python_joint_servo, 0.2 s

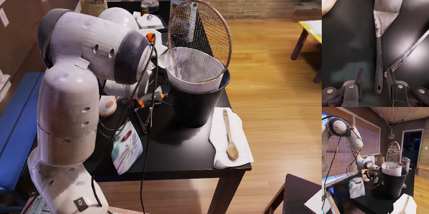R joints -37 18 32 -138 -12 160 -29, 528 -16 89, 12 8 -99, 55 -83 1, 37. Camera -227 -269 903, 69 13 -71, 19 -98 0
arm.servo_j([-0.645, 0.316, 0.554, -2.405, -0.209, 2.789, -0.500])
arm.gripper.move(0.037)

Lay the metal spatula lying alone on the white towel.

arm.servo_j([-0.634, 0.344, 0.542, -2.363, -0.220, 2.762, -0.513])
arm.gripper.move(0.036)
